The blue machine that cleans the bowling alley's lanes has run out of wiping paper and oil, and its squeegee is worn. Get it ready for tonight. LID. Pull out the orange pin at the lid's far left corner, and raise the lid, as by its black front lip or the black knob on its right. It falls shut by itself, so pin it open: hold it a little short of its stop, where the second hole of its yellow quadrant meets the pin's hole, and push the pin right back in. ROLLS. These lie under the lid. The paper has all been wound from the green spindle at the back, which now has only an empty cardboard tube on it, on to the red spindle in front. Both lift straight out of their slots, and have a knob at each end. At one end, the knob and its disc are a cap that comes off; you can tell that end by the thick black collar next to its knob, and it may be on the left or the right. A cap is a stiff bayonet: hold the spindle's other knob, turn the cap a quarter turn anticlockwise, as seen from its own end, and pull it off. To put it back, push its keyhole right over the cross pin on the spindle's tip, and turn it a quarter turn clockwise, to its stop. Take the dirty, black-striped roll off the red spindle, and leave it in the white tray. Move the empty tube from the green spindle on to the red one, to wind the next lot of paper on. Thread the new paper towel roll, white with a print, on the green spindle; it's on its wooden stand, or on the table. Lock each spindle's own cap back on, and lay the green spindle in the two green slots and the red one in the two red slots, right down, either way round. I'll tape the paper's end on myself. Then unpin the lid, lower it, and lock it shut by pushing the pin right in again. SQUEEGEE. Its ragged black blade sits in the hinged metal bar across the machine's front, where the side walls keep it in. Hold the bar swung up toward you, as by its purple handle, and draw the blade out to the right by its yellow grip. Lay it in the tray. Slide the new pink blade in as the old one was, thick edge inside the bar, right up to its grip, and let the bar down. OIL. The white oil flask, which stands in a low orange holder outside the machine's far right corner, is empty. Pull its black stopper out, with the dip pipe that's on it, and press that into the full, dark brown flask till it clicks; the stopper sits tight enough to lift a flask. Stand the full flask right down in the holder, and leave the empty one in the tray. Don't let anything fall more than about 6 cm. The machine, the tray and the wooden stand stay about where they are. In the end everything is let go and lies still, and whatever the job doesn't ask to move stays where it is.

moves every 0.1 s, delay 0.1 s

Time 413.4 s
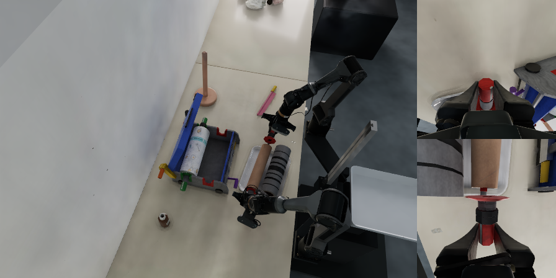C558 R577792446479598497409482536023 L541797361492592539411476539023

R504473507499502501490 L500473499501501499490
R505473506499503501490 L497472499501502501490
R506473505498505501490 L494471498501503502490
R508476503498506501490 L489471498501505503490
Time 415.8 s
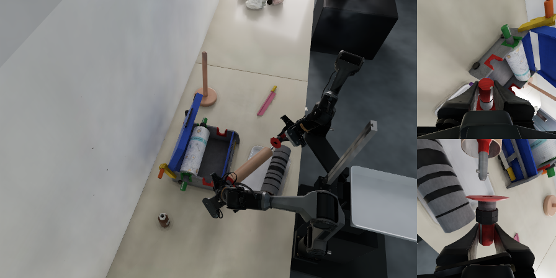C558 R583783432451586515442455568023 L511765360483586547447452570023

R497501494503505506490 L494493500502503501490
R497499495502504505490 L496494500
R497498497501503504490 L499496500
R497497499 L501497500
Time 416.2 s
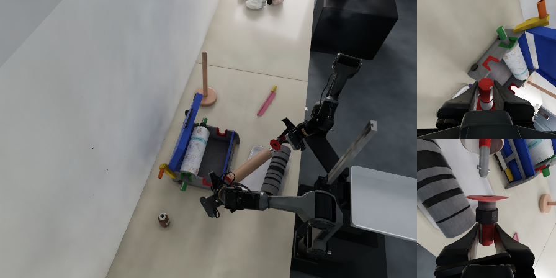C558 R583784430448583520447450568023 L509763360483586548451450571023

R498497500 L501497501
R498498500 L501497501
R498498500 L501498501
R498498500 L501498500
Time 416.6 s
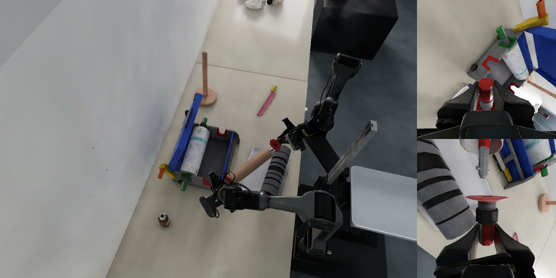C558 R583784430447582520448450569023 L509763360483586548450450571023

hold
hold
hold
hold
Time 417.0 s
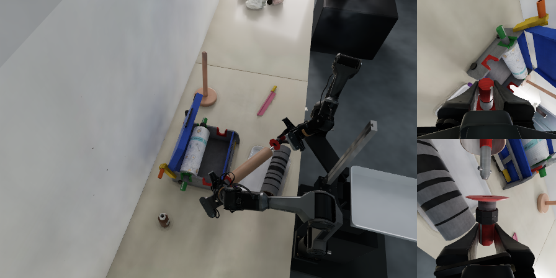C558 R582783430446582520448449569023 L509762360484585549450450570023

hold
R500499498
R499498495501501499490
R498497493
R499496493501502499490
R501498496
R501499496
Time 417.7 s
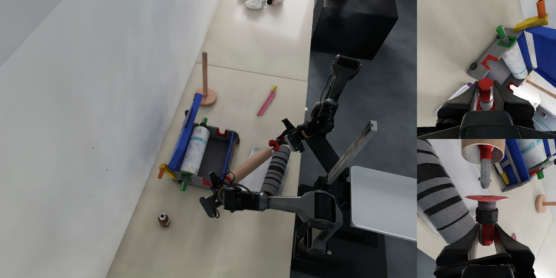C558 R581782428446581522450448569023 L509762360484585549450450570023

R501499495501502498490
R501500496
R502501498
R503502500
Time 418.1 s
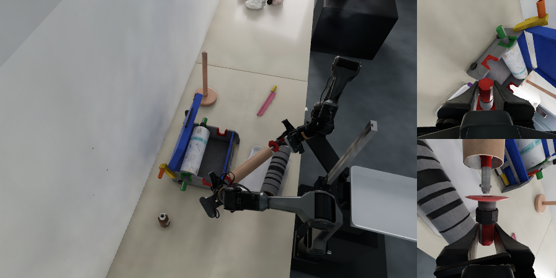C558 R581781427447581523451448570023 L509762360484585549450450570023

R503501500
R503501500
R503501500
R502501500
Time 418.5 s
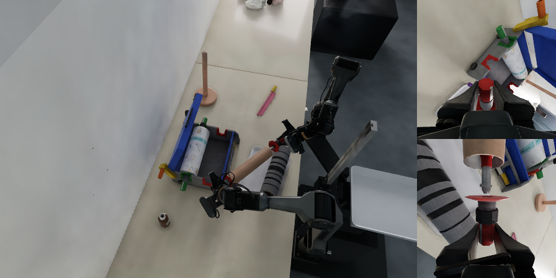C558 R581781427447582524451448570023 L509762360484585549450450570023

hold
hold
hold
hold
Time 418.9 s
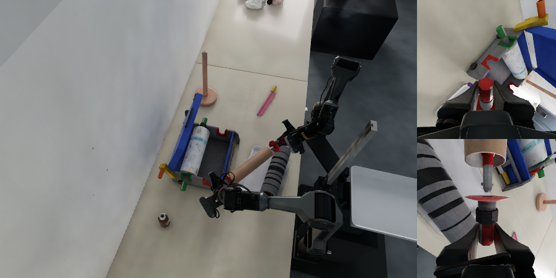C558 R581782427448582524450448570023 L509762360484585549450450570023

R500499500
R499498498
R497498497
R495499496
R495499496
R494499495499499501490
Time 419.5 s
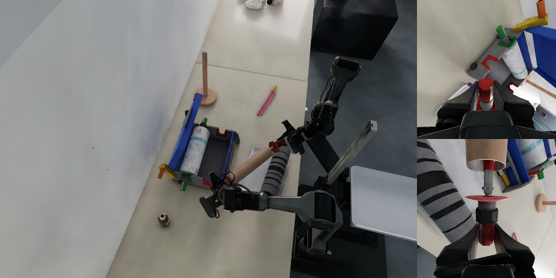C558 R581781425448582523450448570023 L509762360484585549450450570023

R493499495
R493499495
R492499494
R492499493
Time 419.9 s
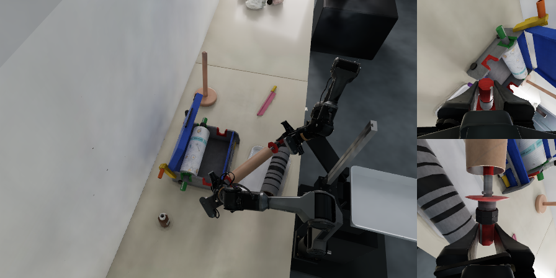C558 R580781424448582524450448570023 L509762360484585549450450570023

R491498492
R490498492
R490498491
R490498491
